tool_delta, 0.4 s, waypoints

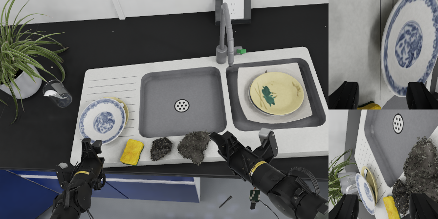R 37 674 264, -55 46 70, 30 89 -35, 42. L -318 741 289, -4 61 79, 2 -79 62, 39. Camera 855, -14 86 49, 99 16 0

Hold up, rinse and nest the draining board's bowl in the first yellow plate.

R499507502498500499501 L505496516498501496499
